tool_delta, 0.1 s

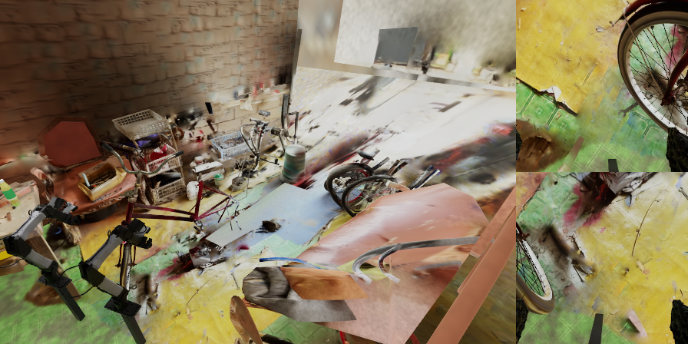R -720 1296 1135, 8 89 45, 96 4 -26, 94. L -1300 1309 1356, 16 86 48, 93 2 -36, 94. Camera 1269, 0 55 83, 100 0 0

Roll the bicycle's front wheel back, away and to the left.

R476451535515503486493 L495526557495512513493
